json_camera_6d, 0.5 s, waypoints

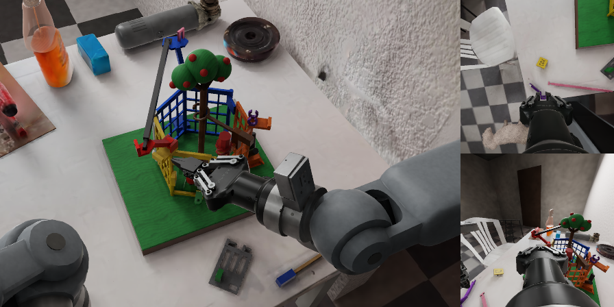R -85 12 734, -79 -29 55, 59 -63 51, 0. L -230 301 709, -12 61 78, 94 -20 29, 19. Camera 845, 8 -58 -81
{"right": {"position": [-0.085, 0.012, 0.734], "rotation": [-0.200, -0.721, -0.664, 0.586, -0.631, 0.508], "gripper": 0.000}, "left": {"position": [-0.230, 0.301, 0.709], "rotation": [-0.333, -0.766, 0.550, 0.936, -0.197, 0.292], "gripper": 0.019}}

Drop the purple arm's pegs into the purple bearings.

{"right": {"position": [-0.084, 0.013, 0.734], "rotation": [-0.201, -0.721, -0.663, 0.588, -0.630, 0.507], "gripper": 0.000}, "left": {"position": [-0.229, 0.321, 0.702], "rotation": [-0.396, -0.708, 0.584, 0.916, -0.261, 0.305], "gripper": 0.019}}
